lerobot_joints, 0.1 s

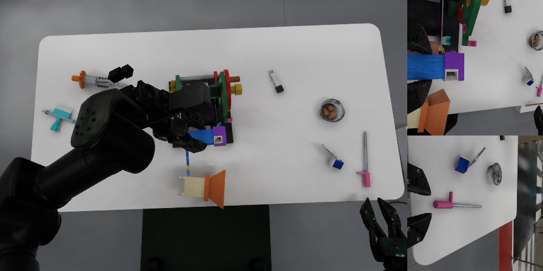R joints 5 -85 93 -94 -63 -71 -32, 212 -501 40, 87 -7 -50, -6 -100 4, 28. L joints -52 29 -54 -113 -2 75 -80, 398 -3 172, -14 -52 -84, -98 -4 19, 38. Camera 284 -8 867, 17 1 -99, -3 -100 -1
{"right_j1.pos": 4.8, "right_j2.pos": -85.1, "right_j3.pos": 92.6, "right_j4.pos": -94.1, "right_j5.pos": -62.8, "right_j6.pos": -70.8, "right_j7.pos": -32.3, "right_grip.pos": 30, "left_j1.pos": -51.9, "left_j2.pos": 28.8, "left_j3.pos": -53.7, "left_j4.pos": -113.0, "left_j5.pos": -2.3, "left_j6.pos": 74.6, "left_j7.pos": -79.6, "left_grip.pos": 40}

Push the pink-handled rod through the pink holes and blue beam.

{"right_j1.pos": 3.9, "right_j2.pos": -85.9, "right_j3.pos": 92.3, "right_j4.pos": -96.6, "right_j5.pos": -67.7, "right_j6.pos": -69.1, "right_j7.pos": -28.4, "right_grip.pos": 29, "left_j1.pos": -51.9, "left_j2.pos": 28.8, "left_j3.pos": -53.7, "left_j4.pos": -113.0, "left_j5.pos": -2.3, "left_j6.pos": 74.6, "left_j7.pos": -79.6, "left_grip.pos": 26}
